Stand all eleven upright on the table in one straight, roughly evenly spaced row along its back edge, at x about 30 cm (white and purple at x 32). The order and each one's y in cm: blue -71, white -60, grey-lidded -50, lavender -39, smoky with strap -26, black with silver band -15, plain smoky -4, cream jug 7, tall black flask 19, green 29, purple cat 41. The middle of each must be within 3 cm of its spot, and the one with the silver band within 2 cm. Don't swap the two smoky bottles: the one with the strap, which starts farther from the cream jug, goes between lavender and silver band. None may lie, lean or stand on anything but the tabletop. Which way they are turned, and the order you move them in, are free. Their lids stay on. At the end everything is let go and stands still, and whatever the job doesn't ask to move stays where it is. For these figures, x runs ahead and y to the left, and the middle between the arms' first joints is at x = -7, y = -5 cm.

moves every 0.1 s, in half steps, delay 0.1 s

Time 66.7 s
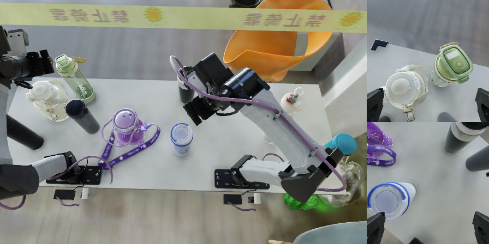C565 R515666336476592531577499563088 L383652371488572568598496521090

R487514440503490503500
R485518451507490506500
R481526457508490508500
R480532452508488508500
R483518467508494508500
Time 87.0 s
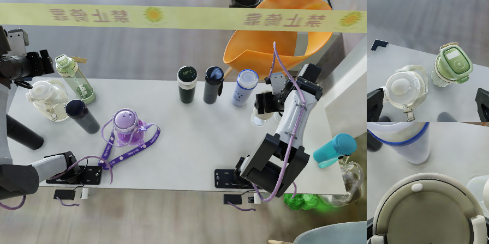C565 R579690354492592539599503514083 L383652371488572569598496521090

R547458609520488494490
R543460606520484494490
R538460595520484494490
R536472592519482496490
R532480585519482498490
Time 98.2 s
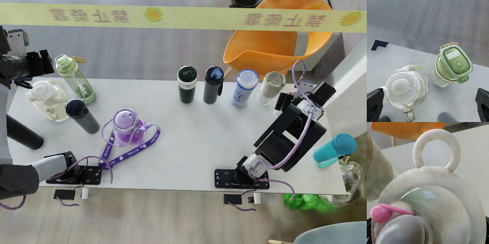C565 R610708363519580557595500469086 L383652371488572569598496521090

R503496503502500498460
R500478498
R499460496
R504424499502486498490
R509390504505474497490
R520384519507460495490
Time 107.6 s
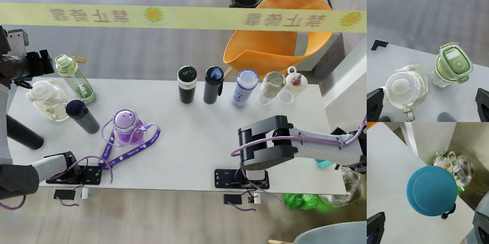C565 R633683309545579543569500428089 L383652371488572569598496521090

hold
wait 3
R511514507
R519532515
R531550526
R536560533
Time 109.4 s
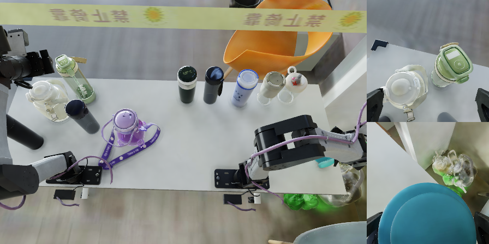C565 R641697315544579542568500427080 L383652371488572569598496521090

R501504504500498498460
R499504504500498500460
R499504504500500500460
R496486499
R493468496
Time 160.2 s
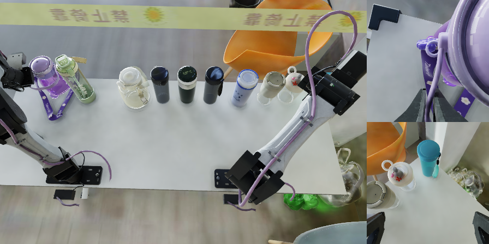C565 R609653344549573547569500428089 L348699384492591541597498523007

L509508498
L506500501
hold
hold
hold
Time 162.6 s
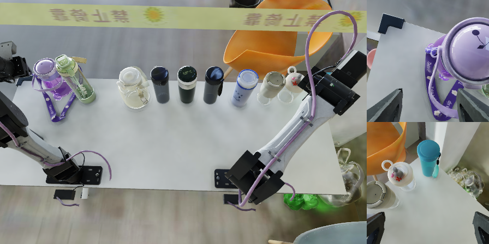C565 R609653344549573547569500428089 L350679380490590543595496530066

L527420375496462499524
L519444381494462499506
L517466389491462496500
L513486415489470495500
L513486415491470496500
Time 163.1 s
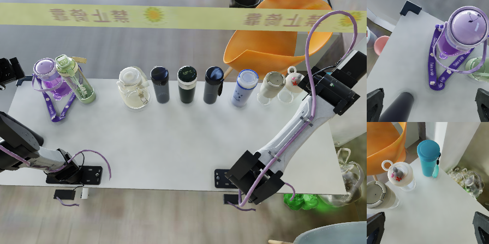C565 R609653344549573547569500428089 L354665363482588543588495546090

L515482409494468499500
L514474394496464501500
L513478415498470502500
L511484414496470501500
L510494410494468499500
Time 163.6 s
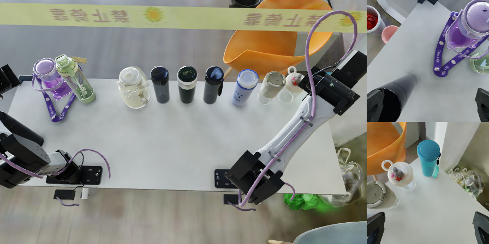C565 R609653344549573547569500428089 L357659349474588541579495561090

L512496396494464499500
L512494412496472501500
L511504414498474502500
L506518419496476501500
L504526419496476501500
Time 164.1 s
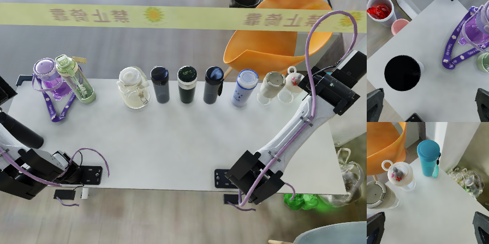C565 R609653344549573547569500428089 L358657335467587537568495574090

L506518438496484501500
L502522464496490501500
L498530483496494501500
L494534492498494500500
L487524495499494504500
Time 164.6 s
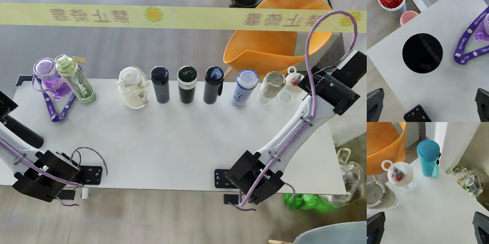C565 R609653344549573547569500428089 L358663326465588531560495580090

L484514496503492507500
L487506495503492507500
L487508495501492506500
L486508497501494506500
L486512497501494504500
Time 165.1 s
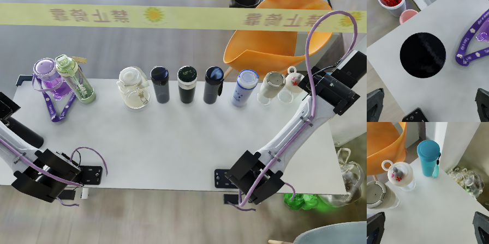C565 R609653344549573547569500428089 L357666327464588531559495581090

L489510495501496504500
L491504494501496504500
L493500494501496506500
L495498495499496506500
L497498493
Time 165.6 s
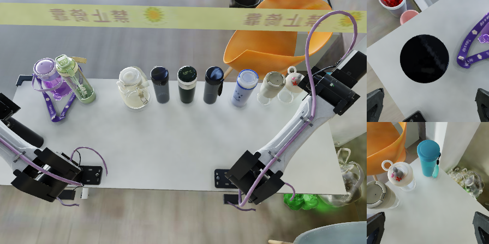C565 R609653344549573547569500428089 L356668327464588531558495581090

L497498493
L497500493
L497500495
hold
hold
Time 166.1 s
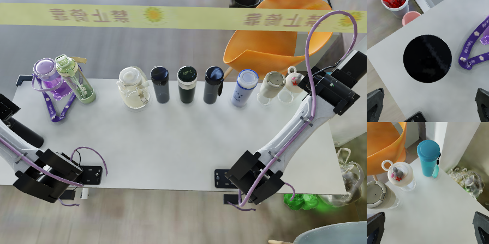C565 R609653344549573547569500428089 L355668327462587530557496582090

hold
hold
hold
L490518506
L479534512
L469556520
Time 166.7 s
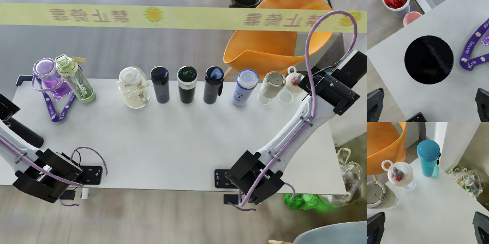C565 R609653344549573547569500428089 L355670327462587530556497582090

L461566526
L466544523
L466534523505502505500
L466528523507502506500
L471526518505502505500
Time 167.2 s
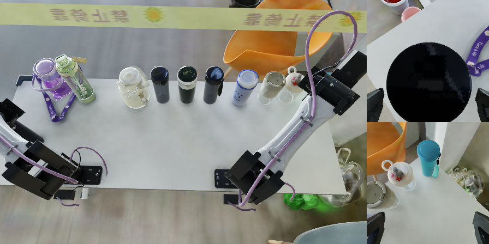C565 R609653344549573547569500428089 L350681330463588529556497583090

L476526515
L482514514
L488506509
L492502506
L495502503
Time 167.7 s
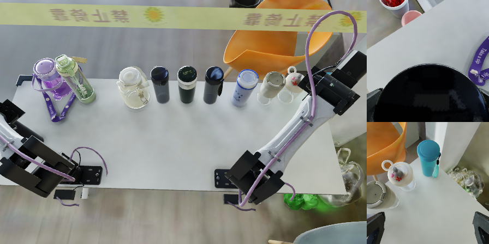C565 R609653344549573547569500428089 L347685332461587530556497583090

L498502502500502500460
L500502502500502498460
L500504502500502498460
L500504500500502498460
L500504500500502498460
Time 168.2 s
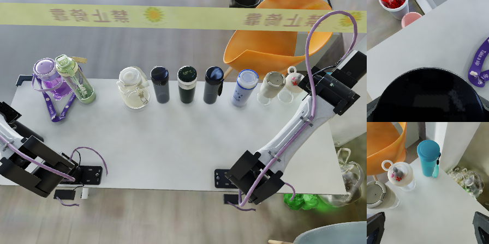C565 R609653344549573547569500428089 L346685332461587530556497583063

L500502500500502498460
L502484500
L504466499
L514432511500510500490
L521400523502518500490
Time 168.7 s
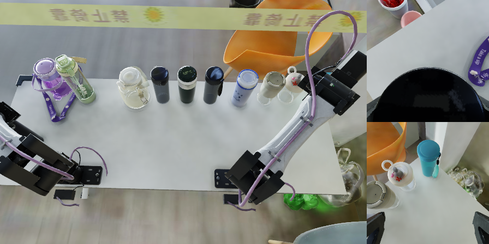C565 R609653344549573547569500428089 L347684332463588529557497582063

L530392546505520505490
L539406564505518505490
L550430567503514503490
L552446559
L549450556503498505490
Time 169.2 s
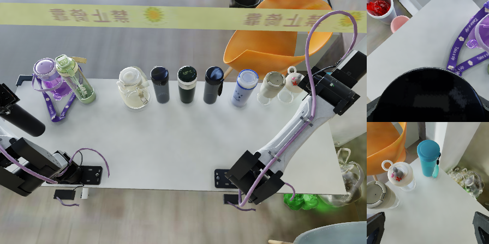C565 R609653344549573547569500428089 L355670344470589534570496571063

L549450556505494507490
L526456537506490508490
L533458528508492508490
L543458526508496508490
L562456535508502508490
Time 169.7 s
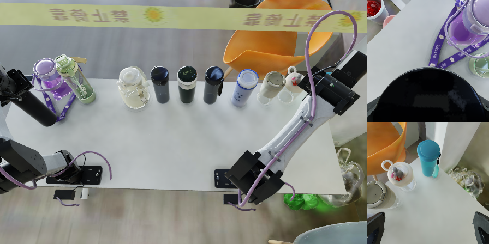C565 R609653344549573547569500428089 L365668353471590534573497568063

L543458526509500506490
L543462518509498506490
L551466510508502508490
L573464515508508508490
L549464509511504507490
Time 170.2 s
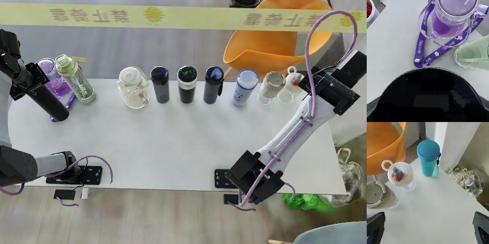C565 R609653344549573547569500428089 L378667359475590536579498562063

L546464506511502507490
L551468503511504507490
L570468506511512507490
L550468505511506505490
L544470512511506505490
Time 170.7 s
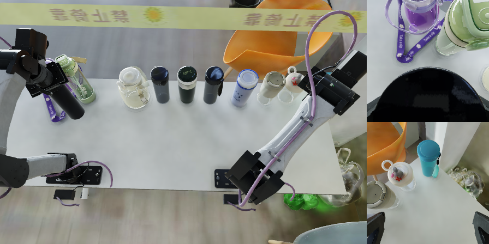C565 R609653344549573547569500428089 L393666360480590539586497551063

L549472519511508507490
L566474527511516507490
L548472521511510505490
L537472535514510503490
L539474552516514502490
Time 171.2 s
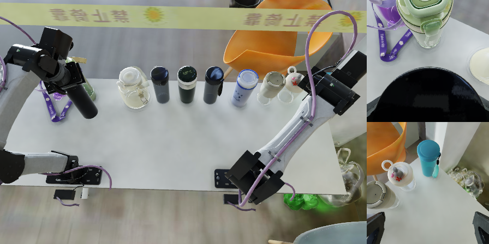C565 R609653344549573547569500428089 L405668363484591539592499540063

L552476569518520502490
L554480584518526502490
L549482591518528500490
L539478589519528498490
L537488589519530496490
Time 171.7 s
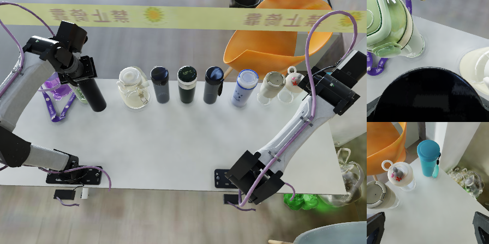C565 R609653344549573547569500428089 L413672376489591541597500526063

L535494582517530496490
L525490569517524496490
L520496554517520498490
L515498540517516498490
L512504529515514497490
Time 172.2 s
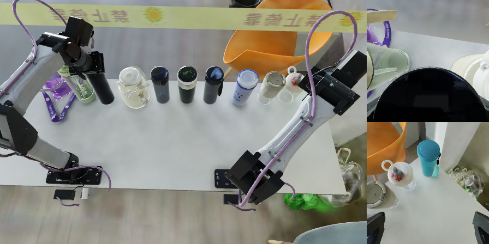C565 R609653344549573547569500428089 L418677385496590543599498512063

L507502522513508499490
L506498520513504499490
L505494522515502497490
L504494519513502497490
L502494517513500499490
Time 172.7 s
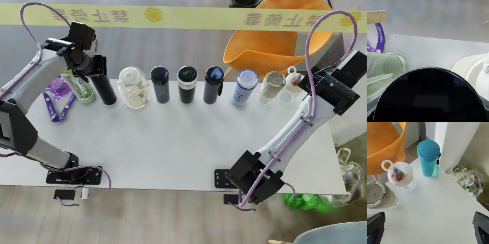C565 R609653344549573547569500428089 L418683386499590544600498507063

L502486517513500499490
L502488517513498499490
L502490517513500499490
L501490515511498498490
L500488510508498500490
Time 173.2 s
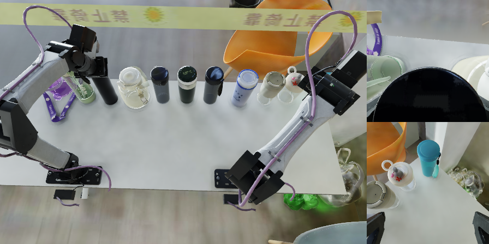C565 R609653344549573547569500428089 L419685387500589546600497507063

L499488506506498499490
L499488506506498499490
L499488506506498499490
L499488504506498499490
L499490504
L499488504
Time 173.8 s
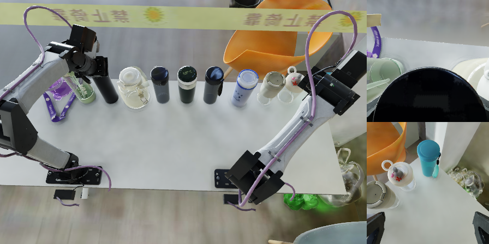C565 R609653344549573547569500428089 L419685388500588547600497507063

L500490502
L498490502
L498490502
L498490502
L500490502
L500490502
L500490502
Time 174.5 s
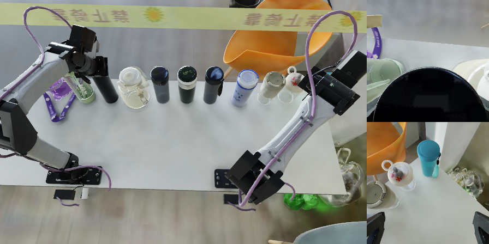C565 R609653344549573547569500428089 L419684388500588548600497507063

L500492502
L502494502
L502496502
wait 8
L502500502
L502504502
L500504502500500500515
L500504500500500500515
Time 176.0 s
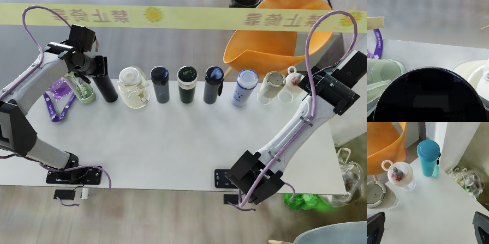C565 R609653344549573547569500428089 L418684388499588548600497507063

L502504500500500500513
L501510496
L498520491493502503500
L498524489491502502500
L500508482491502502500
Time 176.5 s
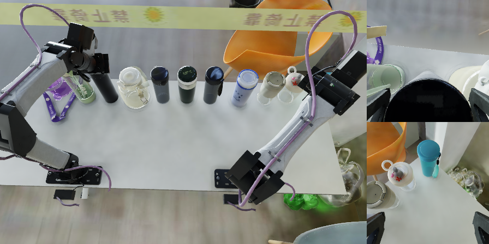C565 R609653344549573547569500428089 L419681390500585552600496507077

L500492473491502502500
L499462459491500502500
L500432447494500501500
L500410430504508501500
L495408417508516502500
L482424401511524505511
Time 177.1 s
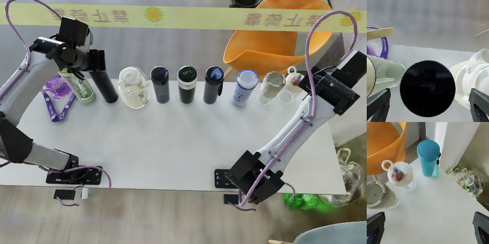C565 R609653344549573547569500428089 L419669384502584555600494506077

L477438396515530506511
L478458400515534506508
L481478403513536505500
L487496431505530505500
L494510454497524505500
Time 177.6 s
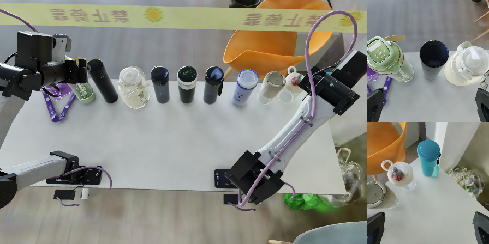C565 R609653344549573547569500428089 L413651364511570571599495490089

L502520472491520504500
L503526478489516504500
L503524480489514502500
L506524483490512500500
L504520482492510500500
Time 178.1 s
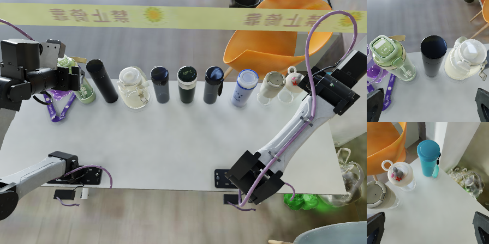C565 R609653344549573547569500428089 L412649361514569571599497484089

L504520481492510500500
L502520482492508500500
L503522486492508500500
L504524491490508500500
L506526493489506502500
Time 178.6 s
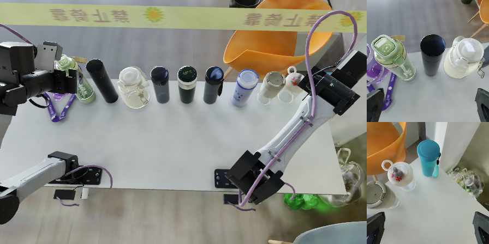C565 R609653344549573547569500428089 L411648358516568572598497481089

L505528495489506502500
L507526495489506502500
L507526495489506502500
L507522495492506500500
L505514497494504499500
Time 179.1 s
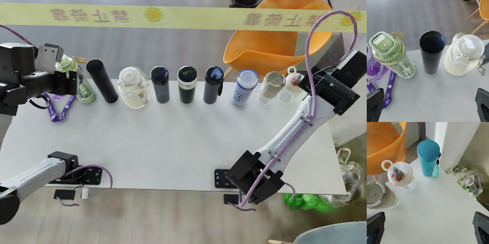C565 R609653344549573547569500428089 L411650358516570570598497480089

L504508499
hold
hold
hold
hold
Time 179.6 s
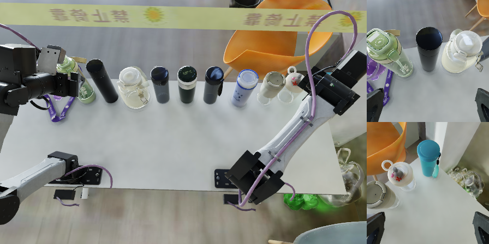C565 R609653344549573547569500428089 L412651357518571568598496479089

hold
hold
hold
hold
hold
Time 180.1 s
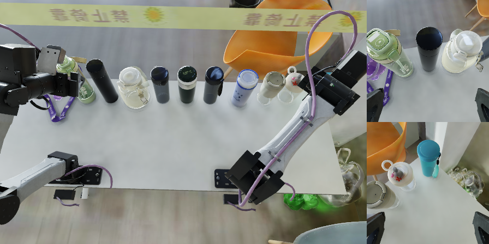C565 R609653344549573547569500428089 L412651357518571568598496479089

hold
hold
hold
hold
hold
